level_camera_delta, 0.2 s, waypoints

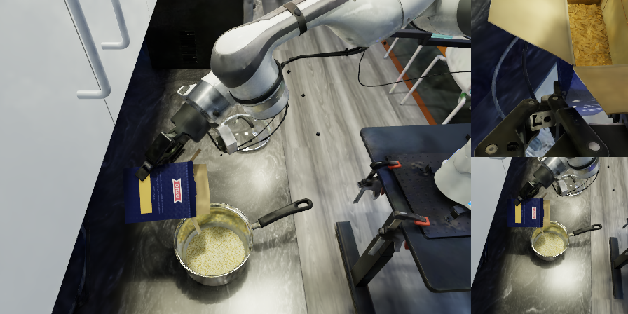R -180 507 382, -64 44 -63, -2 -83 -55, 43. Camera 739, 0 76 65, 100 0 0

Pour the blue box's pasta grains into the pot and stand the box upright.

R502503499500500500460
